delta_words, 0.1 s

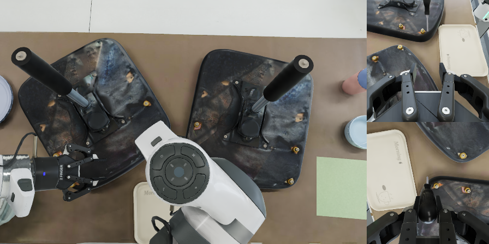R -8 614 -16, -2 100 -1, 9 1 100, 26. L -209 643 -29, 73 68 4, 5 0 -100, 45. Camera 874, 1 99 15, 100 -1 0

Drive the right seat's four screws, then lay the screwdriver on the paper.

R close 26 L away 3 tipaway 0 close 1
